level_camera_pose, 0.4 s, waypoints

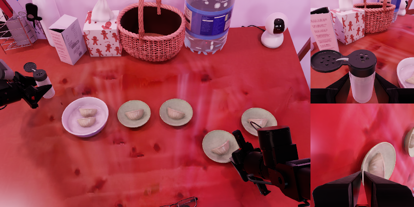R 184 685 332, -32 79 53, -41 -61 67, 5. L -358 631 567, 66 37 66, 71 0 -71, 37. Camera 708, -3 79 61, 100 3 0
R546671333468579553459439567005 L411658392566537566571500429037

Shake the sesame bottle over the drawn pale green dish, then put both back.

R546671333468579552459439567000 L412667391569535564568499427000
